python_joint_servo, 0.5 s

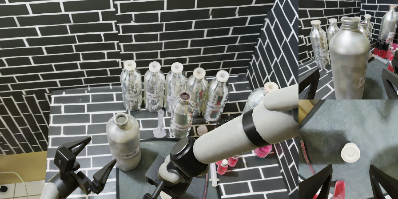R joints -79 14 -118 -94 4 18 -34, 299 -21 76, -1 0 -100, 57 82 0, 53. L joints 19 80 -27 -125 36 -36 -5, 357 150 182, 73 -68 -6, -68 -73 2, 89. Camera 21 33 904, 56 -1 -83, -2 -100 0
right.servo_j([-1.384, 0.236, -2.061, -1.645, 0.069, 0.318, -0.600])
right.gripper.move(0.053)
left.servo_j([0.334, 1.396, -0.471, -2.190, 0.625, -0.622, -0.095])
left.gripper.move(0.089)

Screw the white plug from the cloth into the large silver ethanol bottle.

right.servo_j([-1.250, 0.222, -2.043, -1.560, -0.024, 0.328, -0.607])
right.gripper.move(0.054)
left.servo_j([0.274, 1.195, -0.469, -2.139, 0.547, -0.471, -0.142])
